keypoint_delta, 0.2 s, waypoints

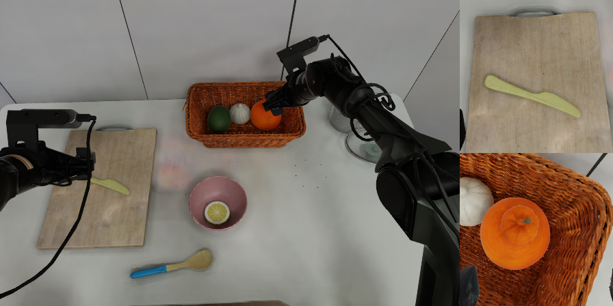R 138 591 552, -15 82 55, 89 -13 43, 84. L -309 518 330, 0 75 67, 100 1 0, 97. Camera 750, 0 84 55, 100 0 0

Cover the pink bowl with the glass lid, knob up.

R563514467536495535478444543 L500500500504501500495500500
